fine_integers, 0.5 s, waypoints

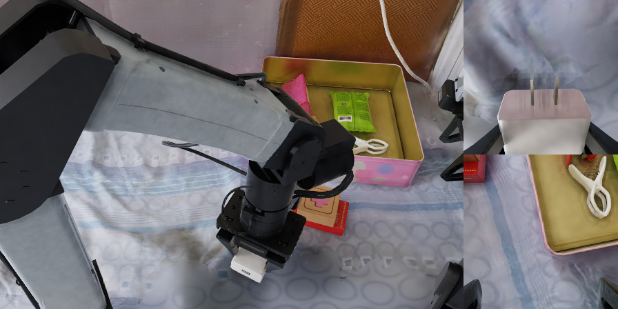R 242 -297 105, 18 50 -85, 94 -34 0, 81. L 113 13 38, -5 8 -100, -47 -88 -5, 48. Camera -156 51 548, 67 -2 -74, -2 -100 0
24161,-29730,10457,-22457,-15753,-6464,8102,11263,1252,3788,-29830,7411,986,4793

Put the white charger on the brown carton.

24202,-29729,10425,-22369,-15751,-6512,8140,15390,-4192,11887,-30302,7481,272,4212
